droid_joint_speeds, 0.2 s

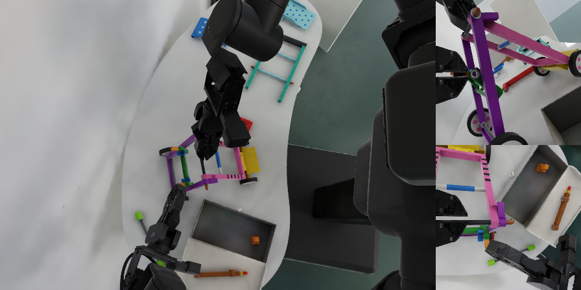R joints 58 -141 -53 -122 -54 22 24, 401 18 238, 9 50 -86, 87 37 31, 7. L joints 86 132 51 -79 -71 -16 56, 446 115 175, -4 -94 -33, 59 25 -77, 8. Camera 329 160 963, 5 -23 -97, -98 -21 0

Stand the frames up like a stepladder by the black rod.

[0.00, 0.01, 0.00, 0.00, 0.02, -0.01, -0.02, 1.00, 0.00, -0.01, 0.00, -0.01, -0.01, 0.02, -0.01, 1.00]
